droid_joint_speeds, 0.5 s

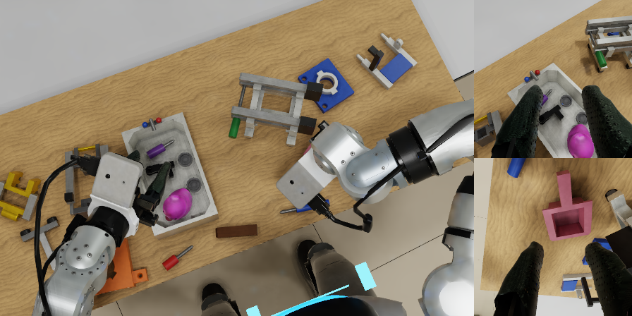R joints -89 -57 90 -39 7 71 70, 246 -143 112, 17 -20 -96, 93 36 8, 36. L joints -35 74 -7 -28 -80 61 -5, 312 112 181, 63 -58 -52, -69 -73 -2, 33. Camera 85 78 951, 24 -10 -97, -38 -92 0

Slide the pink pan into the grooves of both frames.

[0.18, -0.39, -0.35, 0.06, 0.17, -0.10, -0.07, 0.51, -0.29, -0.44, -0.43, -0.19, -0.49, 0.19, 0.93, 0.55]
